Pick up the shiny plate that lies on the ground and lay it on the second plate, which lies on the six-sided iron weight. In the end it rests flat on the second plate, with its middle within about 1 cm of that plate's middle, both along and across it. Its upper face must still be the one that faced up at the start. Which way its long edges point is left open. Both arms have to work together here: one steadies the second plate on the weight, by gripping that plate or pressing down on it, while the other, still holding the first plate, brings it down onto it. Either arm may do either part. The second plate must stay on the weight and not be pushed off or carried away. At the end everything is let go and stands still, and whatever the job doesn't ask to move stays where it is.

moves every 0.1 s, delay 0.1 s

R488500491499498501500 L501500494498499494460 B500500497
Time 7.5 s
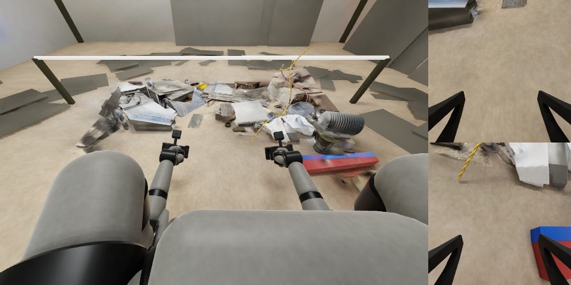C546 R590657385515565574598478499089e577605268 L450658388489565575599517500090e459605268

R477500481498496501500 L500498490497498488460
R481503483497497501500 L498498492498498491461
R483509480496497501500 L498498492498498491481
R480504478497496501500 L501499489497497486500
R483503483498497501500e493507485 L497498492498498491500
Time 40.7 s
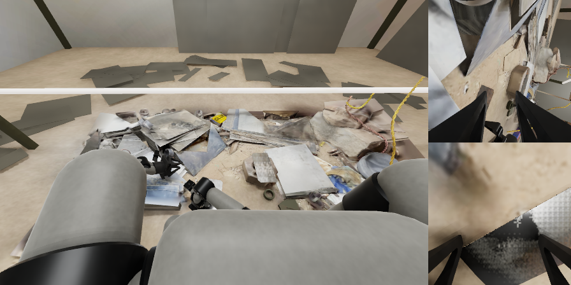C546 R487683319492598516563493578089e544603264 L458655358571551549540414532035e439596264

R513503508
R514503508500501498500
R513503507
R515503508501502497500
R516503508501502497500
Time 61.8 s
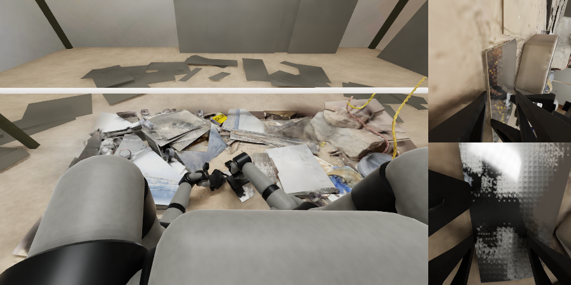C546 R532681340502600507587495549061e559600273 L519678351575553539546415526035e465605265

R518489512502501497500 L508501504
R519489512503501497500 L509501506
R519491512503501497500 L512500507
R519493512503501496500e511495507 L512499507
R518494512503501495500e510494507 L512498505
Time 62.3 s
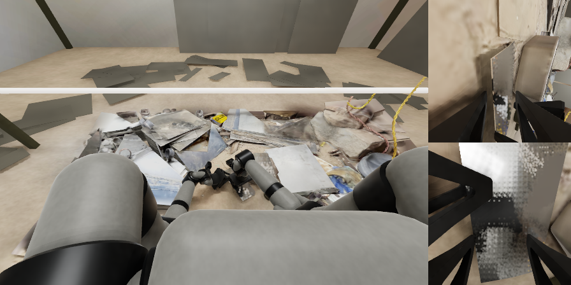C546 R533678340498600505587499548061e562599274 L523679354575553539546415527035e467604268

R518494512503501495500 L509499503
R517496512504501495500 L509500501
R518496512504501495500 L510500502
R518495511503501495500 L511500502
R518496511503501495500 L511499503
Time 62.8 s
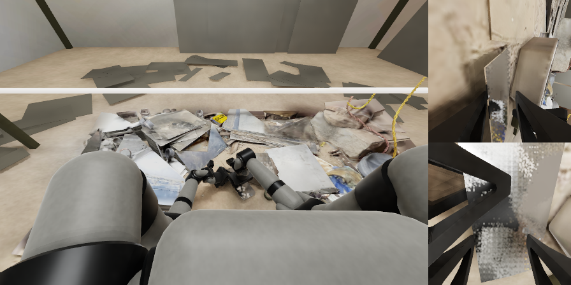C546 R533677341498600505588500548061e563598275 L526679356575554540546416527035e469603270

R518496511504501495500 L509499502
R518496511504501495500 L506499500
R518497511503501495500e507496504 L504499499
R518497510503501495500e507496504 L503500499
R517497512504500495500 L503500498
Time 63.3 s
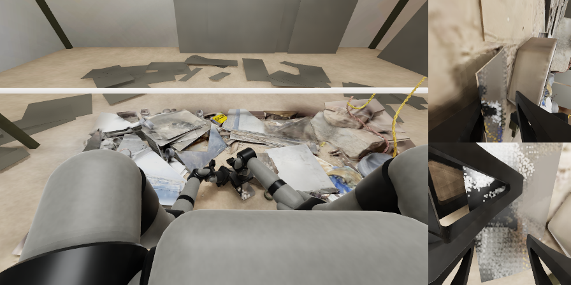C546 R533677341498600504588500548061e564598275 L528679357575553540546415526035e470602272

R517498511504500495500 L502500498
R517498511504501495500 L502501499
R517498511504501495500
R517498511504501495500
R517498511504501495500
R517498511504501495500
R510498505505501496500
R503498500506501496500
R500498491508500498500
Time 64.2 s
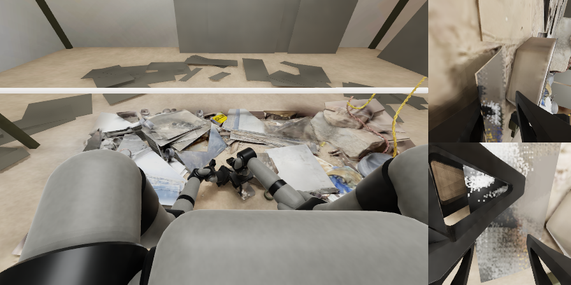C546 R533676341499600507587497549061e565598274 L528678357575553540546415526035e470602272

R496497484509499501500
R493490483510498504500 L497500500501499499465
R487486483509497507500 L497498500502499498465
R486491488506497506500 L498499500501500498480
R488493488504497505500 L497501499501500498500
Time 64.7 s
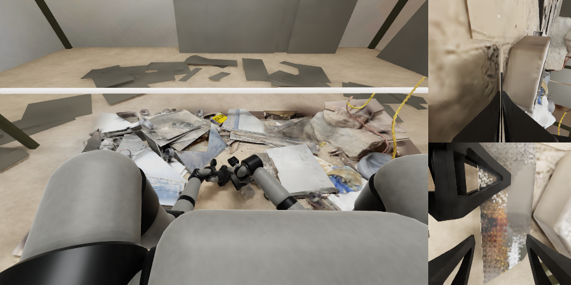C546 R534669339499597526587488548060e569603261 L530677357577550540544413525003e470603271

R489492487504497505500 L496501499
R487491487505496505500 L496500500501500498500
R487495487503497505500e501506481 L496500500
R489500489501498504500e497506485 L496500500
R488501488499498505500 L496501500
